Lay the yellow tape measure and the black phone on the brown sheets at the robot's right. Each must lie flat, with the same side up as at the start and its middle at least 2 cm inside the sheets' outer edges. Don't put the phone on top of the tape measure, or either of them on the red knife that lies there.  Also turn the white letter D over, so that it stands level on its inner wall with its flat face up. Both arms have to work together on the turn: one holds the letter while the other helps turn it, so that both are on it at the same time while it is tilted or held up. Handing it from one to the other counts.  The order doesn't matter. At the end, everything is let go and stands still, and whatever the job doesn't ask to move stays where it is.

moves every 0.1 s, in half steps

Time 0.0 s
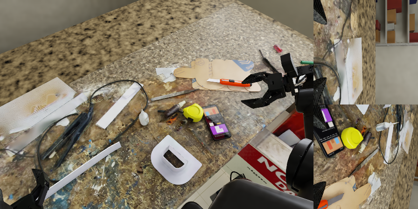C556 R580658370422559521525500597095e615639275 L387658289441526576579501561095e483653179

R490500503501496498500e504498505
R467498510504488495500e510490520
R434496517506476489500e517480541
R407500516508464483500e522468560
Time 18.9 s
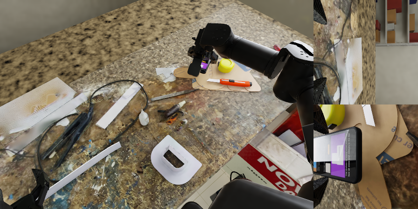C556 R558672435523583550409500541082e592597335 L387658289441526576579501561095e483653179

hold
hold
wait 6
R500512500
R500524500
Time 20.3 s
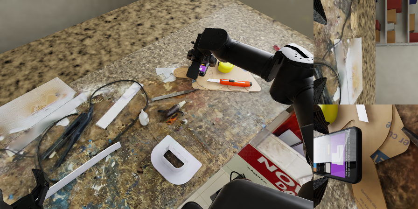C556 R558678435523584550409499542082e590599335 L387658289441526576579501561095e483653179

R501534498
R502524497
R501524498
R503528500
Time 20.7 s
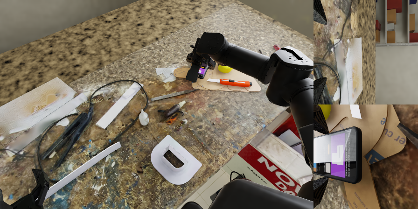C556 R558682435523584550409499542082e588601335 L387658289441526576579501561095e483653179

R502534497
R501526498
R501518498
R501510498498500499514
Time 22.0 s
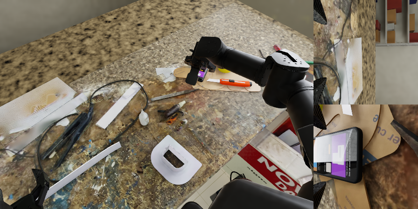C556 R558686435523584550409500542095e586603335 L387658289441526576579501561095e483653179

R502474501
R499470502
R497466500
R498464503
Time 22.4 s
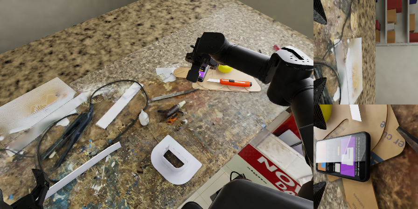C556 R558681435523584549409501542095e589600335 L387658289441526576579501561095e483653179

R499466504
R499472502
R499472502
R499470502
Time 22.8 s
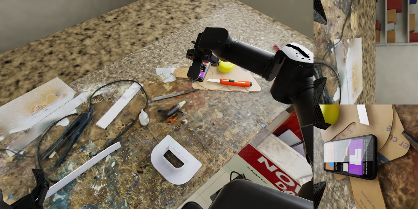C556 R559676435523584549409501542095e591598335 L387658289441526576579501561095e483653179

R498466503
R498464503
R498470503
R499482502
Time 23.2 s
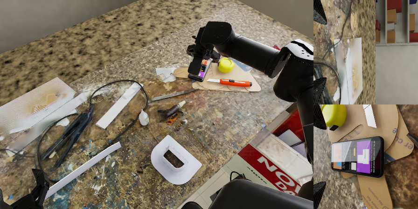C556 R558671435523584550409500542095e592596335 L387658289441526576579501561095e483653179

R497494500
hold
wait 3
R491498495e497500500
R466504479496492502500e497500500
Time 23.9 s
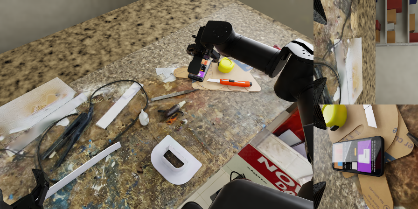C556 R557670434522584549409500541095e592596335 L387658289441526576579501561095e483653179

R431512455492480501500e498502499
R406518428487472500500e498502499
R387526398483464499500e500502500
R378530370481458498500e500502500
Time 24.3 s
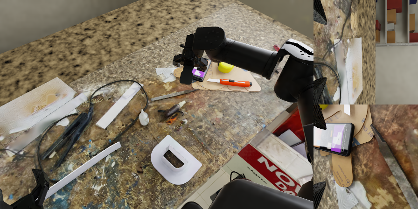C556 R540674421514588545403502525095e592597335 L387658289441526576579501561095e483653179

R377528345478452499500e501502498
R385526318475448496500e501504498
R404524297474446495500e501504498
R423520282474444495500e504504498
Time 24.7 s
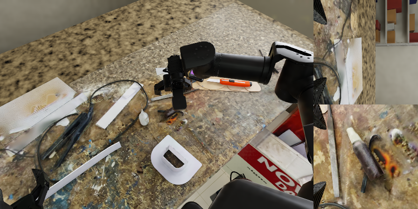C556 R514679379500596529401505484095e592597335 L387658289441526576579501561095e483653179

R448514276475444493500e504502498
R477510278473444492500e504502498
R498502289476448492500e504502498
R513492313479454494500e504502498
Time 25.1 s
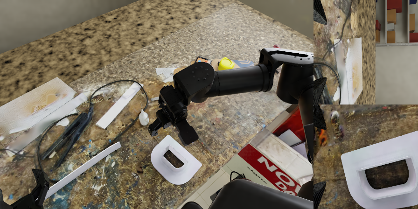C556 R510680335497599511415504448095e593598335 L387658289441526576579501561095e483653179

R524488334482458494500e504502498
R533488369485464493500e503502500
R528490401486474495500e501502498
R518494443492486497500e501500498
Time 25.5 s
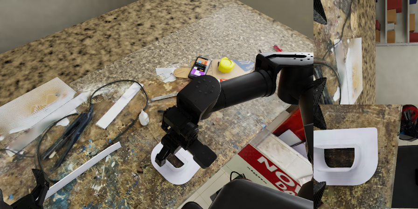C556 R514678311500600501428500431095e593598334 L387658289441526576579501561095e483653179

R510500477498494499500e503500500
R504500495
hold
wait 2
R500512500
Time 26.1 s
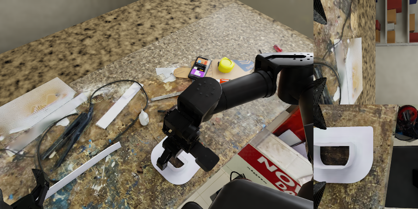C556 R515678309500600501430500429095e593599334 L387658289441526576579501561095e483653179

R500524500
R502532497
R504526495
R502526494
